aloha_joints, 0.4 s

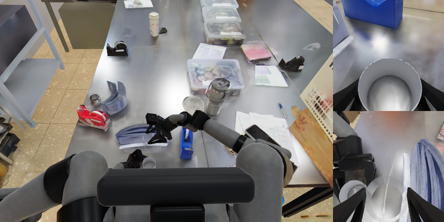R joints -27 37 -47 -112 8 21 -58, 384 75 130, -17 77 -62, 97 23 1, 52. L joints -2 67 -50 -112 20 -18 -21, 309 73 19, 33 -86 -38, -93 -36 0, 61. Camera -82 19 851, 65 -2 -76, -1 -100 2
[-0.033, 1.169, -0.869, -1.951, 0.344, -0.317, -0.368, 0.68, -0.474, 0.649, -0.823, -1.955, 0.143, 0.373, -1.020, 0.58]

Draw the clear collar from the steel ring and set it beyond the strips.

[-0.044, 1.235, -0.875, -1.993, 0.374, -0.336, -0.366, 0.22, -0.479, 0.604, -0.782, -1.892, 0.146, 0.396, -1.022, 0.46]
